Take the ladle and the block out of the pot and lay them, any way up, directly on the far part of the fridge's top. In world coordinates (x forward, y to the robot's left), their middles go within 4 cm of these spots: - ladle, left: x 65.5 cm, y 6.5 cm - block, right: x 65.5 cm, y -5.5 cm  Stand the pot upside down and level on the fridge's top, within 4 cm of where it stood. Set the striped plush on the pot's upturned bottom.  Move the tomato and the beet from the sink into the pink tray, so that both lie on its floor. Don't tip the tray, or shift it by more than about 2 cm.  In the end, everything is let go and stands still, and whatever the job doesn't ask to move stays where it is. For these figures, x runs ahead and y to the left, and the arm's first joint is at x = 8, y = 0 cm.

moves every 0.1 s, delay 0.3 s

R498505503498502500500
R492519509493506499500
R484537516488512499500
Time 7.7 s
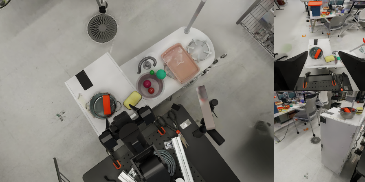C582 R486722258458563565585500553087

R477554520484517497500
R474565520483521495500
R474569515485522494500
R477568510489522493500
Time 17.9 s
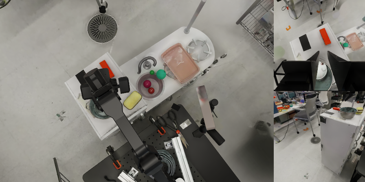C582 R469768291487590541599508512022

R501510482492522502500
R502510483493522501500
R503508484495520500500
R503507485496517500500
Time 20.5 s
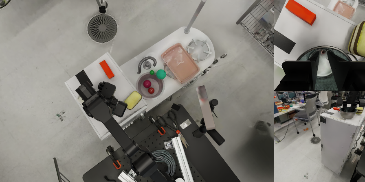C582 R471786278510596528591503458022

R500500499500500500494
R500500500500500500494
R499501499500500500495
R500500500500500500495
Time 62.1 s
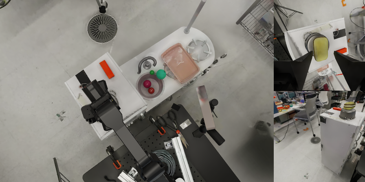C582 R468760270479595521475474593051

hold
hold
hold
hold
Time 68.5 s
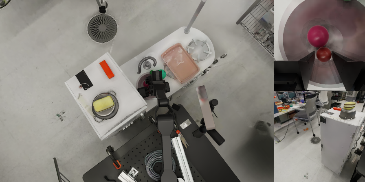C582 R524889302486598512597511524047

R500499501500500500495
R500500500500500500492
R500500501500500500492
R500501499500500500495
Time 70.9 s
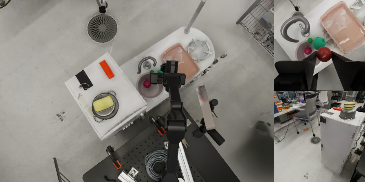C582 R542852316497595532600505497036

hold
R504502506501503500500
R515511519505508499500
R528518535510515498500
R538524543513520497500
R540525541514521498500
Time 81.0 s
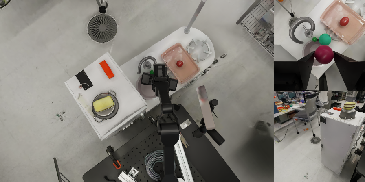C582 R533849311505594534597503477047

R505502503500501499500
R517506512501504498500
R534511523502507496500
R549518528502509494500
R557521528502510493500
R560522524502511493500
R557521516501510493500
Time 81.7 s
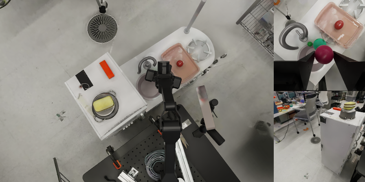C582 R545854319513593535595499469047

R547517510501508495500
R529512505500505497500
R511504503
hold
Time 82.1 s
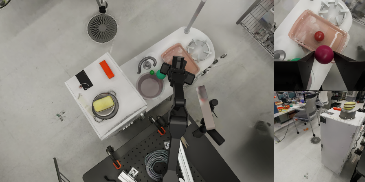C582 R567862325526590534590491457047

hold
hold
hold
hold
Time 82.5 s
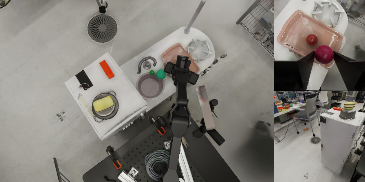C582 R569864326527590533589490455047

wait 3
R500504500
R500509499
R501510500
R500510500
R500508501501500499514
R500506500500500499513
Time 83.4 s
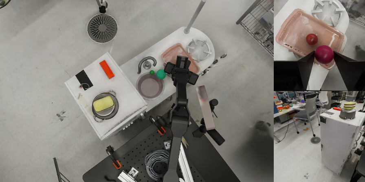C582 R569866326527590533589490455047

R501503500500500500508
hold
hold
hold
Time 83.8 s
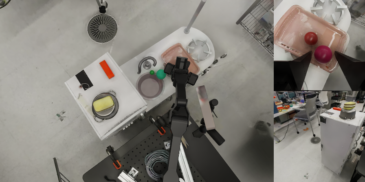C582 R570869326528590533589489455059

R500496500
R499492499
R497481498
R494472496
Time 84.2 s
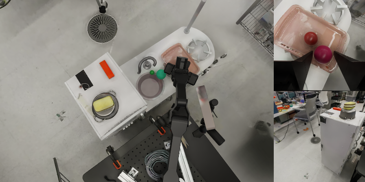C582 R570869326528590534589490455059

R490464493
R486459490
R485462490
R487468491
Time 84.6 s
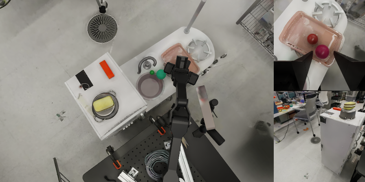C582 R568858324528590533589489456059

R492479494
R494487496
R498494498
R499498499
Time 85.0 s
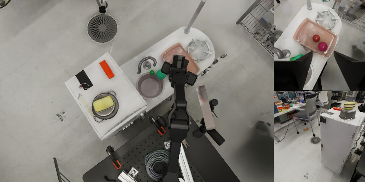C582 R563846322528590534589489456059

hold
hold
hold
hold
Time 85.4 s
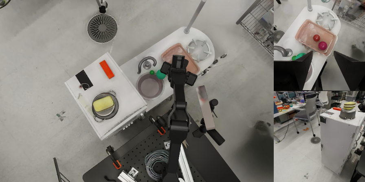C582 R562844321528590534589489456059

hold
hold
hold
hold
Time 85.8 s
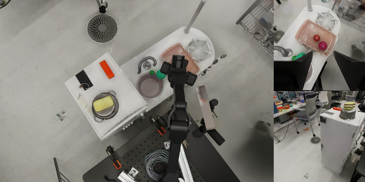C582 R562844321528590534589489455059

hold
hold
hold
hold
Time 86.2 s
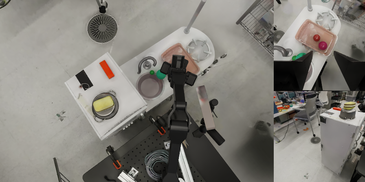C582 R562844321528590534589489455059

done
